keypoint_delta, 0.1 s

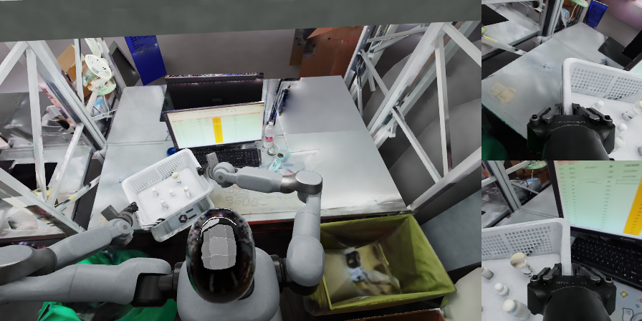R -226 1111 725, -50 67 55, 82 17 54, 21. L -527 1114 518, -21 67 71, 79 -31 53, 19. Camera 1316, 0 82 57, 100 0 0

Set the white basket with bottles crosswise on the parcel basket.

R498503497518505510482498487 L500500500484506491515494511
